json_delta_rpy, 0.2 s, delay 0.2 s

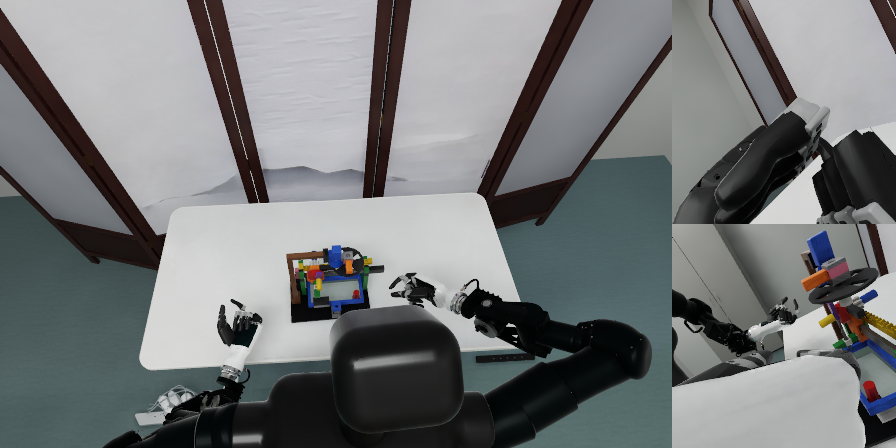R 341 -115 226, -1 100 -7, 89 -2 -46, 22, tips -18 141 185, -14 179 189, -25 143 149, -46 148 144, -68 151 138. L 348 327 171, 75 56 35, 66 -60 -45, 25, tips 45 118 189, 45 183 194, 49 130 149, 69 134 140, 89 138 129. Camera -104 41 1182, 57 -2 -82, -4 -100 -1

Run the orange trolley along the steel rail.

{"right": {"position": {"x": 12.3, "y": 20.0, "z": -10.0}, "rotation": {"roll": 6.8, "pitch": 9.9, "yaw": -5.9}, "grip": 0.30}, "left": {"position": {"x": -0.5, "y": -1.0, "z": -1.1}, "grip": 0.32}}
